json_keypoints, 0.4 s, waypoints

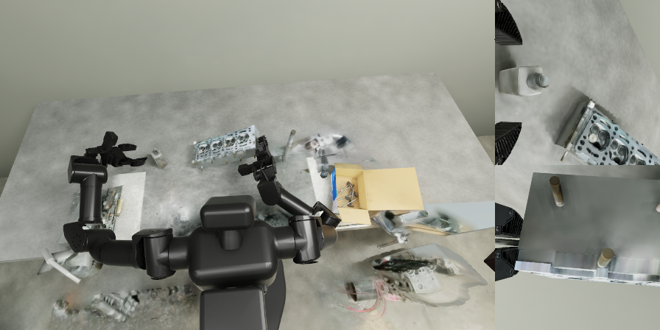R 570 -171 181, 95 -9 -31, 32 40 86, 9. L 539 432 187, 47 -57 -67, -77 -64 0, 86. Camera -176 -46 1277, 48 -3 -88, -9 -100 -2
{"right": {"points": [456.5, -160.5, 218.0, 565.7, -176.8, 168.7, 574.9, -165.2, 193.8]}, "left": {"points": [482.2, 500.7, 267.4, 498.1, 398.4, 186.9, 579.9, 465.6, 187.2]}}

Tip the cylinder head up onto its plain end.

{"right": {"points": [457.5, -138.6, 269.6, 572.2, -153.1, 235.9, 576.6, -144.2, 253.2]}, "left": {"points": [482.9, 500.5, 268.0, 498.3, 397.9, 187.4, 581.0, 465.9, 187.6]}}
